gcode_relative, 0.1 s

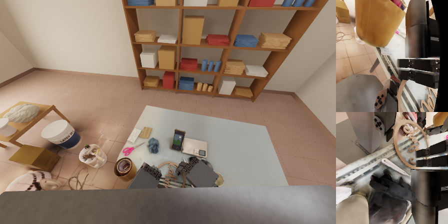R 177 -109 40, -10 16 -98, -99 3 10, 91, tips -105 -29 156, -156 -123 150, -136 -146 148, -51 -80 42, -34 -101 43. L 212 116 11, 34 26 -90, 92 9 37, 27, tips -108 60 138, -107 86 134, -86 105 137, -47 84 41, -28 104 41. Base. Camera 35 -1 820, 68 0 -74, -2 -100 -1

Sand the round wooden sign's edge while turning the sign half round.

T1 G91 G1 X0.0 Y0.0 Z0.0 A0.0 B0.0 C0.0 S89.0
T2 G91 G1 X-1.2 Y-0.3 Z0.3 A-0.1 B0.2 C0.0 S28.7
T2 M100 (index) -0.9 1.0 0.6
